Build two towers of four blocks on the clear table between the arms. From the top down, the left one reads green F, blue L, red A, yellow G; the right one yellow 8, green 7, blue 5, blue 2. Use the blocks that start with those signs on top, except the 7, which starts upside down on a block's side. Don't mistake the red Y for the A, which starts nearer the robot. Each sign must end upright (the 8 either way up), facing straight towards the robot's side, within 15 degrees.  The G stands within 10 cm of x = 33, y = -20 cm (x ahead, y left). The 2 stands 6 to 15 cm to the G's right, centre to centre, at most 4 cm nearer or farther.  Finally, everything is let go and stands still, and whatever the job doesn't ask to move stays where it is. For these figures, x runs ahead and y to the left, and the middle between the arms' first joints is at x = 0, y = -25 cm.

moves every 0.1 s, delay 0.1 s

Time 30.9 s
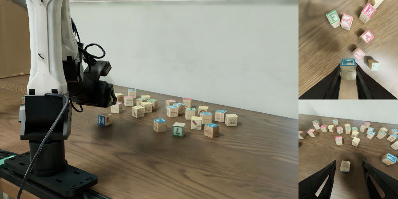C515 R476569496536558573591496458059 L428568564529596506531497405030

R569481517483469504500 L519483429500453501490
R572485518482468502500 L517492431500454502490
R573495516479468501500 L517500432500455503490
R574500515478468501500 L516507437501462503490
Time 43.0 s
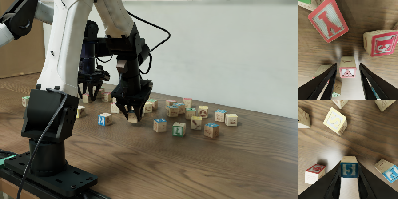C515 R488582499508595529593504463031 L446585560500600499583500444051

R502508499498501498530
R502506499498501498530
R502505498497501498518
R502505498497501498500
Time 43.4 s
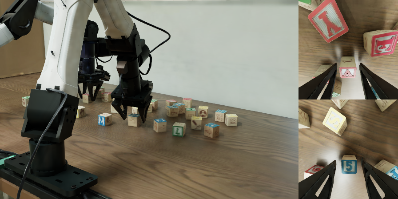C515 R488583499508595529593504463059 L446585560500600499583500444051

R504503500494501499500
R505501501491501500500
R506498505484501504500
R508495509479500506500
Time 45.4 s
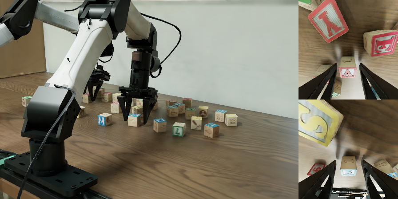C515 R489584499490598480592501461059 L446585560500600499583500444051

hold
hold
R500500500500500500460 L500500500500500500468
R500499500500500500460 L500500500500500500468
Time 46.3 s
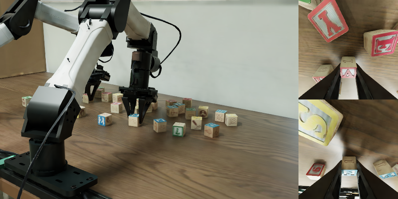C515 R489583499491598480592501462030 L445584560500600499583500444029

R496446498519506490490 L503446503510489493490
R490458489526508485490 L503451491507479493490
R483476479530510482490 L502462477504471495490
R477487469532512479490 L499486458498467499490
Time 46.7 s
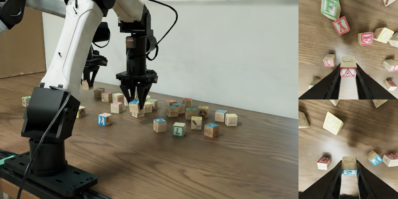C515 R489572497506599510590499457030 L446570558506600506590497457029

R475491468534513477490 L498504447495466502490
R478495466534514474490 L495523454494472504490
R482499463533515472490 L495534465495478505490
R482499463532515471490 L496531482497486503490
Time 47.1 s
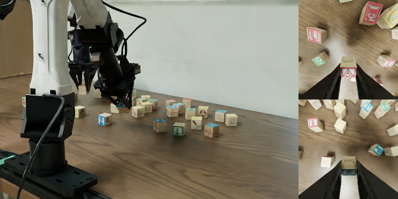C515 R480571490534580550586495449030 L445576542500600501598500481029

R482495463532514469490 L497524493499491501490
R476493471533511473490 L499517499500494501490
R471495476531508476490 L498515498499496501490
R476505479521506484490 L499513498
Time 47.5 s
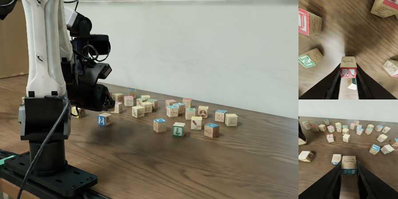C515 R467567488552536577583500444030 L445581541501600501599499488029

R484508480513505489490 L498513498
R496503485507505493490 L498511498499499502532
R501502488501504495490 L498510498499499502532
R503499490499503497490 L499509496498499501518
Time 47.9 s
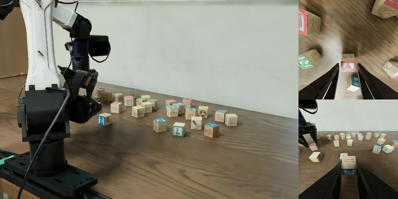C515 R463570485557523579581499441030 L445582541501600501599499489059

R501497493 L500509495497500501500
R499497494 L502507496493500500500
R498497494 L503505498489501500500
R498497496 L504506502486501501500
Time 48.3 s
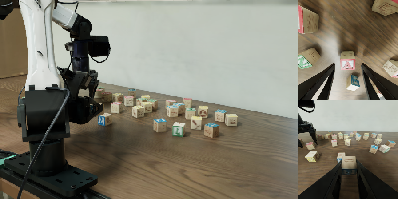C515 R463570484559523578580497440030 L445582539500600496599500489060

R499496498 L504505508484500501500
R500496500 L501507510486499501500
R500496500 L500510508488499501500
R499497501 L501508504493500500500
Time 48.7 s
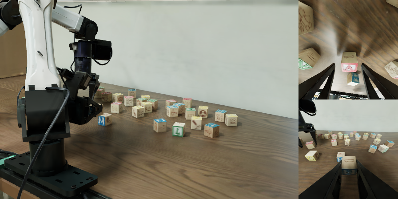C515 R463570483559522578580497440030 L444583541496598480600502491060

R499498501 L504506503496501499500
L504503502
L503503503
L502504503
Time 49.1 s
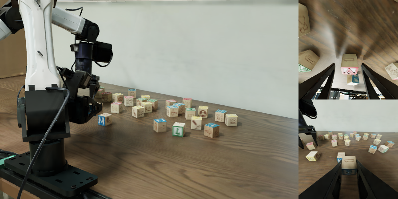C515 R463569483559522578580498440030 L445584541497597477600501490060

L501504503
L500504502
L499502502
hold
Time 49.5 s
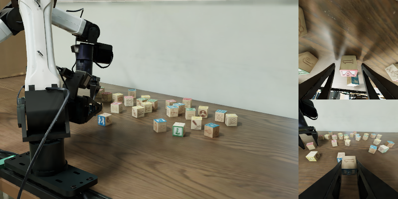C515 R463569483559522578580498440030 L445585541496597476599501490060

hold
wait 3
R500500508500499500490
R499499516500497500490
R502499528
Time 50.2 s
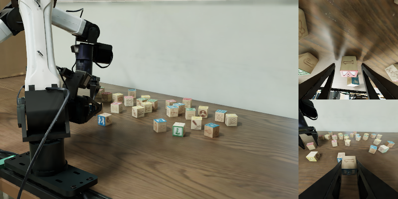C515 R463569485558521579581499441030 L445585541497597477599501490060

R507501535500498500490
R511505537498500500490
R511509537497500499490
R510513527496500499490
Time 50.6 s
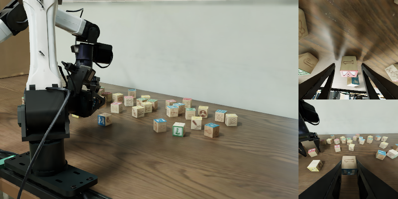C515 R465567496559519579580502440030 L445585541497597477599501490060

R508517517495500499490
R506518507495499499490
R505515504496499499490
R504511503497500499490
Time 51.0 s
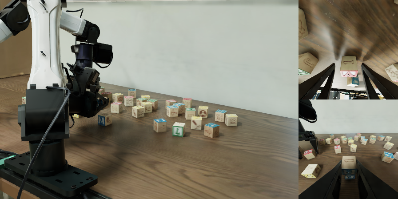C515 R466570499559521578580500440030 L445585541497597477599501490060

R504508503
R504506503
R504506502
R504505502
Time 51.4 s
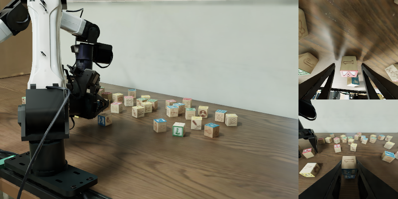C515 R466571500559521578580500440030 L445585541497597477599501490060

R504505502
R503504502
R502503502
R501502501
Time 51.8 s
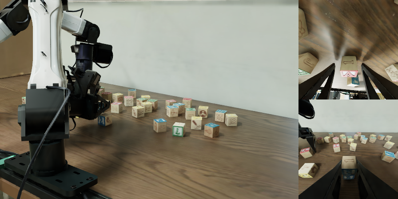C515 R467572500559522578580499440030 L445585541497597477599501490060

hold
hold
hold
R500505500 L500500500500500500460
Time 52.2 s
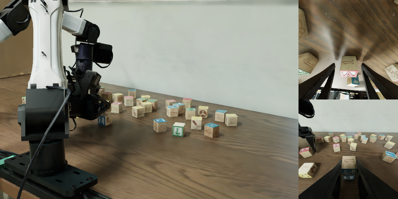C515 R467572500559522578580498440030 L445585541497597477599501490060

R500509500 L501499500500500500460
R500508500 L500499501501500500481
R500503500 L500499502501499501491
R500498500501500500531 L501485504506500499491
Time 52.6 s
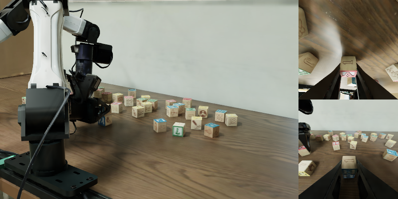C515 R467575500559523578580498440030 L445585541496597476599501490029

R500497500501500500531 L503470507510500498491
R500497500501500500517 L499457507517501498490
R501497500 L495446507524502498490
R498482498505501502500 L490450497532506498490
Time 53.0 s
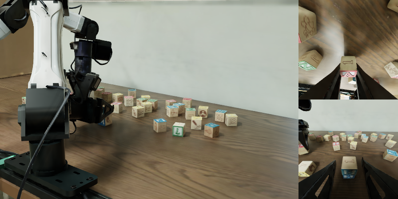C515 R467574500559522578580498440060 L444578543497599485599501489029

R495466497508501503500 L485461487536509499490
R487457494507498505500 L479472477540511499490
R482457489504495506500 L476476475543511497490
R493471498496495510500 L473477475544511495490
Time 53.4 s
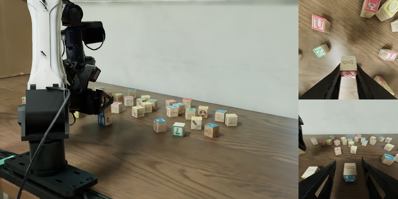C515 R465565500557522579581501441060 L442570535508597523597499474029

R507482510489497513500 L473477477545511493490
R533486529487502519500 L471489478544512494490
R552483545489506523500 L469501477543513496490
R562484551489508525500 L467509475542513497490
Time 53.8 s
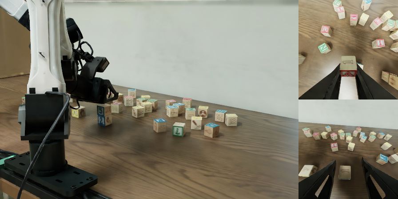C515 R476565504556549566578494438060 L439568525530575559591497458029

R562489553488508526500 L467509474542513495490
R562503550485507526500 L471506474537511491490
R564511546485507527500 L473507475533509488490
R565514541486508525500 L475510482524505492490
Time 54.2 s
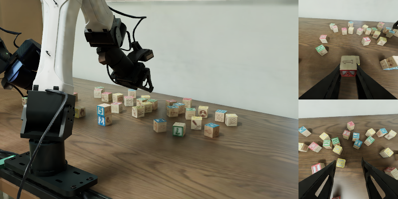C515 R502565518548577543570497429060 L437568513557536574581491442029

R565514539487509523500 L474514487517502499490
R549512530491507517500 L481506496511500502490
R534511523495506512500 L486502499507499503490
R513505513499503507500 L489499501504498503490
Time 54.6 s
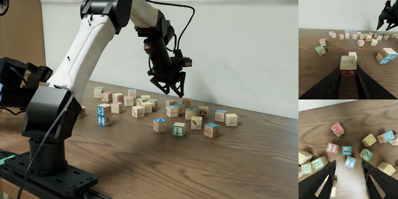C515 R522571527533592523563497422060 L433572510561525575578496438029

R502500511502502503500 L491497501503498502490
R496498504 L492497500502498501490
R496498502 L492497500
R496501501 L494496500
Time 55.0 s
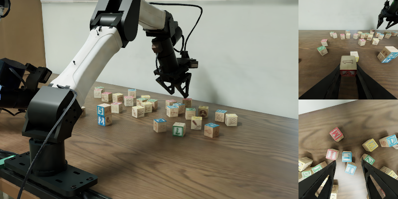C515 R523571529531592524563499422060 L432572510560525576579498438029

R496501501 L496496500
R497501501 L499496500
R497502500 L500497500
R498501500
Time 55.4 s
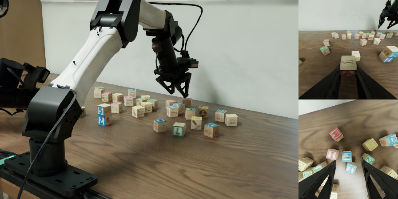C515 R523570529531592524561500421060 L431571510559524577579499439029

hold
hold
hold
hold
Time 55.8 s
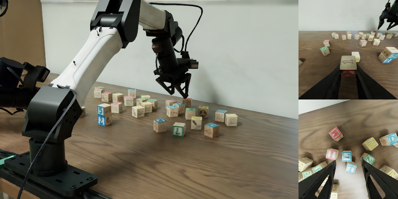C515 R523571529531592524561500421060 L431571510559524577579498439029

hold
R503499504501499499486 L508500501500502500490
R506499507502499498486 L516500503500503500490
R508506509501499498493 L527500510500503500490
R510512509 L537501516
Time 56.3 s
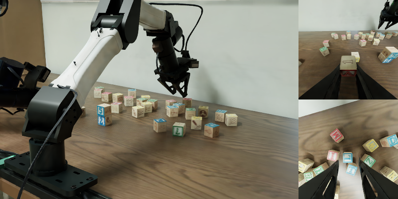C515 R524571531532591525561501421046 L433570511560523577579499439029

R508515506 L539504520499501500490
R506514502499499499500 L539506520499501500490
R504507501 L530509516
R504502502 L521512512499502501490
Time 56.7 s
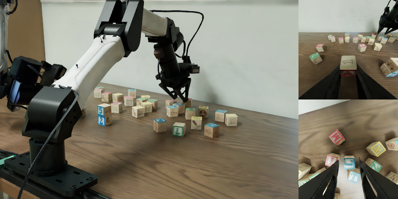C515 R525575533531592525561501421046 L444571518558523578580498440029

R504501501 L512514506
R503502501 L510510504
R503502500 L508506502
R503502500 L508503503
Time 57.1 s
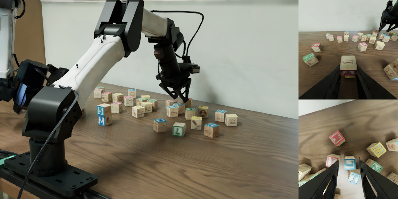C515 R525575533532591525561501421046 L445574519558525577580500440029

R503502500 L508502503
R503502500 L508502503
R503502499 L508502503
R502503498 L506502502
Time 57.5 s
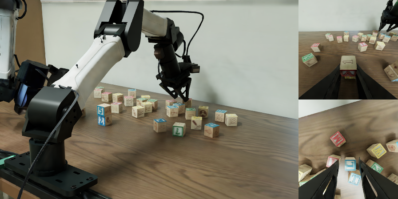C515 R526575534532591526562501421046 L446574519558525577580499440029

R502503497 L504501500
R502503497
R501504497
R501503497
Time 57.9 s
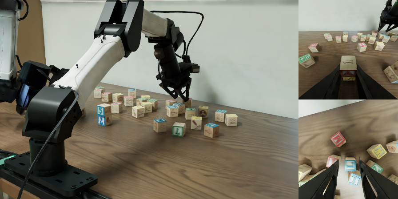C515 R526575534532591526562501422046 L447575519559525577579499439029

R501502497
R502500498
R502499499
R501497500
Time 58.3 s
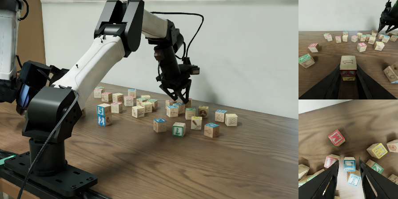C515 R526576533532591525562500422046 L447575519559525577579499439029

R501498500
R500498501
R500498501
R500498501
R500498501
R500498501
R500498501
R500498501501500499495 L500504500
R500497501501500499495 L500508500
R499499500 L499508500
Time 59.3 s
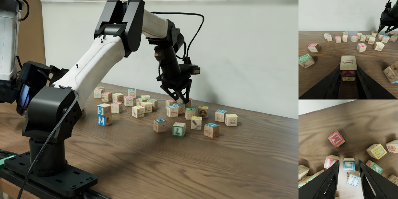C515 R526577533533591526562500421042 L447576519560524577579498439029

R499499500 L499504500
R499502500500500501500 L500500500500500500532
R499504501 L500499500500500500532
R500507502 L499498501500499499518
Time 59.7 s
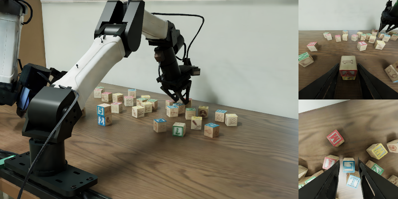C515 R526577533533591525562499421042 L447576519559524577579498439059

R500511502 L499497501
R500515501499500502500 L499483499500499496500
R499519499498500503500 L500468496501498492500
R499522499498500503500 L499459486499502494500
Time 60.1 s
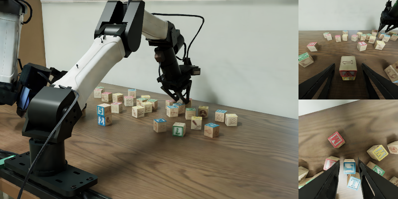C515 R526579533533591526562500421042 L447573519560523577579497439060

R499519500498500503500 L495461478497506498500
R500515501 L500461483493511501500
R500512501 L510462493490514503500
R500508501 L514477521486513509500
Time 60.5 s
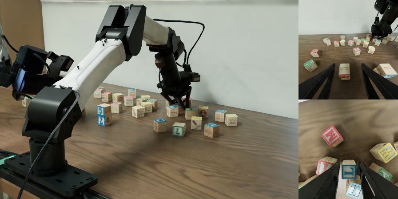C515 R526583533532592523562499421042 L447563515564531571574500433060

R500505502 L517489547483511512500
R500505502 L515497566482510513500
R500505502 L515498570482511513500
R500505502 L517499572483513513500
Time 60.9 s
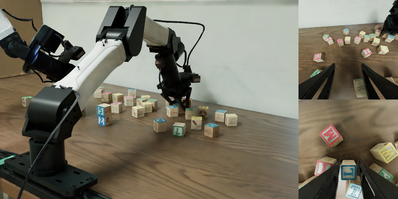C515 R526583533532592523562499421042 L448563539555556562574500433060

R500504502 L516504572483513515500
R500502502 L516505573483513515500
R499499502 L516504575484512515500
R500498502 L516503573486510513500
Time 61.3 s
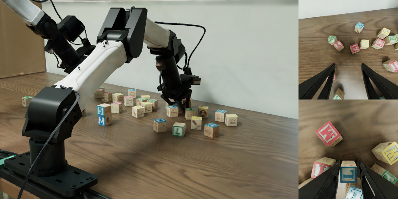C515 R526585532530592523562499421042 L449567567542581542571500429060

R500498502 L515502571487508512500
R500498502 L512503552490507509500
L510504537493505505500
L507501516496504502500
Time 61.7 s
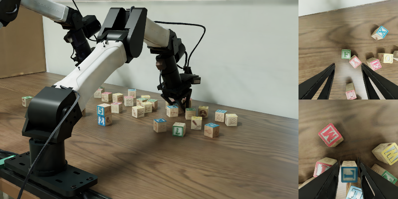C515 R526584533530592524562500421042 L451570587530592527568499427060

L507499506499503500500
L504498500
L503498498
L502501497
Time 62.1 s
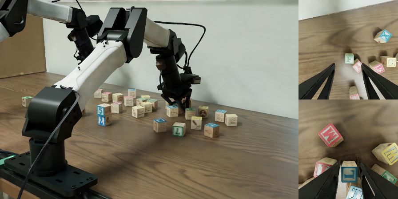C515 R526584533530592524562500421042 L452569589531591527567499426060

L501503496
L501503497
L501501498
hold
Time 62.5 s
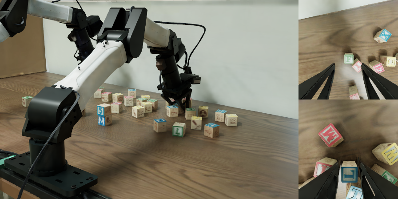C515 R526584533530592524562500421042 L452570588531592525566498425060

hold
hold
R500500500500500500477 L504500503501500499487
R500500500500500500477 L506501506502500498487
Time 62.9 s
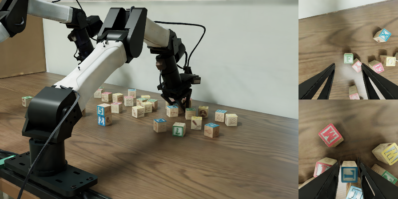C515 R526584533530592524562500421030 L452570589531592525566498425053

R500500499500500500490 L508508508502500498494
R500500499499500500490 L510515509
R502486500501500498490 L509517508
R504473502503500497490 L506515506
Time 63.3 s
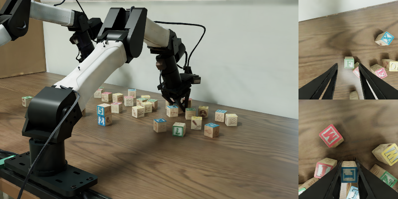C515 R526584533531592524562500421030 L454574591532591526566498425047

R506462501505501495490 L504508504
R508451501506501493490 L504501503502500498500
R507434499508505491490 L503498503502500498500
R506421497511509490490
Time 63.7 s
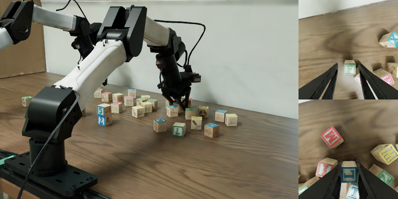C515 R527580533533591526561500421030 L455576592533590527566498425047

R496429482511518492490
R486444467509526495490
R470463448506533499490
R458474439506537501490 L499501498
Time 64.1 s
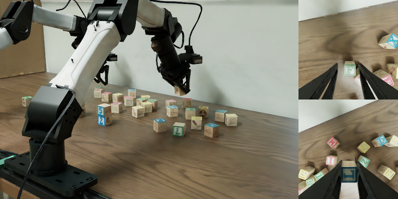C515 R525566524542588523544502410030 L456577592533590527566498425047

R453480433506540502490 L499500498
R455479433508542502490 L500497499
R457488430508543502490 L500496500
R457498428507543502490 L501495500
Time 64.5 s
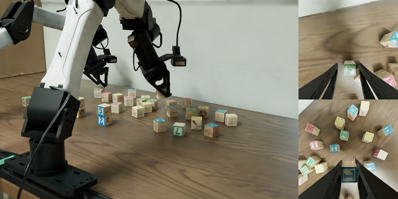C515 R508565503543590507507504400030 L455578592532591526566498425047

R459510427503540502490 L501495500
R461518427500536503490 L501494500
R470525440499527501490 L501494501
R476529451497520500490 L501494501
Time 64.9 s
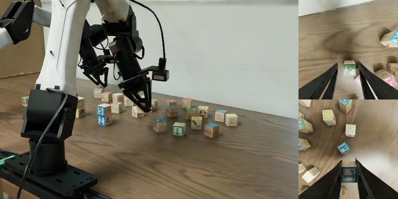C515 R496573480538592488472499404030 L455578592532591526566498425047

R485525471499512499490 L501494501
R492520487501507499490 L501494501
R496514494501503499490 L501494501
R496514493 L501496500
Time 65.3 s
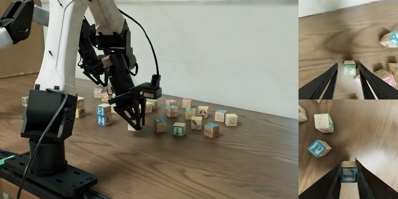C515 R493580475537592485463500407030 L455577592533591527566498425047

R495511492
R495508492
R496505493499500500540
R496503493499500500540
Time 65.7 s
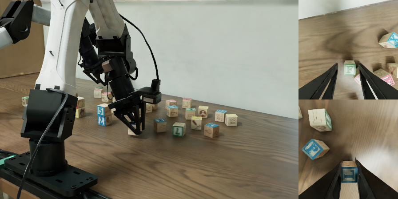C515 R493583475537592485462500407046 L455577592533591527566498425047

R494501494498497501531
R493498496498493502510
R491496497498483506505
R489494499499474510500
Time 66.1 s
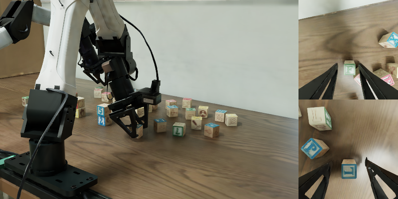C515 R492584475536592486466499406078 L455577592533591527566498425047

R489491500501461513500
R490489503504452516500
R492494498501447518500
R492501495497443519500
